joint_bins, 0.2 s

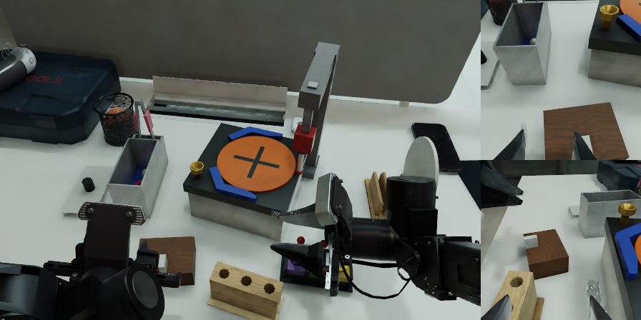R joints 14 95 46 13 -71 -36, 306 -67 136, 3 98 -20, 100 -3 1, 49. L joints -65 69 37 -28 -61 -51, 241 148 133, 87 16 -46, 13 -99 -8, 32. Camera -26 -71 606, 70 15 -70, 20 -98 0

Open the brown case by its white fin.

128 128 128 128 128 128 144 115 161 131 134 109 95 90
